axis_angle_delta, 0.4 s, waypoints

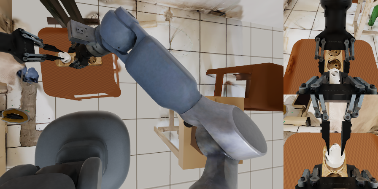R 436 -9 491, -6 66 -75, 100 8 0, 50. L 436 0 544, 5 -64 -77, -100 -9 0, 21. Camera 296 -199 1011, 0 -20 -98, 0 -98 20

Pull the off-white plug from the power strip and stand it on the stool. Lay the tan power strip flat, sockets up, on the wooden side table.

right position: 0.2 -1.1 0.4; rotation: 0.10 0.02 -1.00 1.8; gripper: 0.7
left position: 0.0 0.0 0.9; rotation: -0.60 -0.42 0.68 0.2; gripper: 0.0
